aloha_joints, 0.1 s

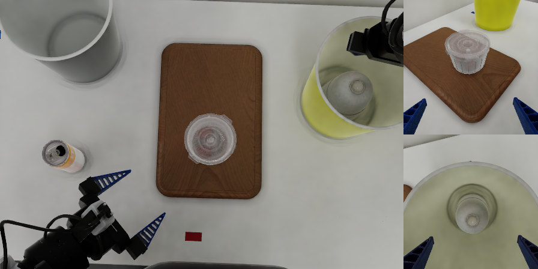R joints -67 -69 41 -93 -76 94 -41, 457 -313 265, 25 -6 -97, -21 -98 0, 96. L joints 26 59 -33 -130 3 -2 74, 223 100 127, 61 -70 -37, -75 -66 0, 103. Camera 184 -10 1034, 17 0 -99, 3 -100 0
[0.462, 1.024, -0.578, -2.262, 0.061, -0.029, 1.297, 0.99, -1.176, -1.200, 0.710, -1.616, -1.324, 1.632, -0.721, 0.93]

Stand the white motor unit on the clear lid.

[0.462, 1.024, -0.578, -2.262, 0.061, -0.029, 1.297, 1.00, -1.143, -1.201, 0.717, -1.639, -1.308, 1.598, -0.705, 0.91]
